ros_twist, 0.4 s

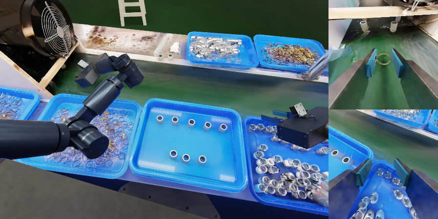R 499 -268 110, 57 43 -70, 60 -80 0, 43. L 572 533 27, 9 85 -52, 99 -10 0, 27. Base. Head 14 57. Camera 152 21 567, 52 12 -85, 25 -97 1

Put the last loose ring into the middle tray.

right_twist: {linear: {x: 0.000, y: 0.000, z: 0.062}, angular: {x: 0.00, y: 0.00, z: 0.00}}
right_gripper: {position: 0.043}
left_twist: {linear: {x: -0.002, y: 0.000, z: 0.058}, angular: {x: 0.00, y: 0.00, z: 0.00}}
left_gripper: {position: 0.021}
cmd_vel: {linear: {x: 0.000, y: 0.000}, angular: {z: 0.000}}
head: {pan: 0.00, tilt: 0.00}
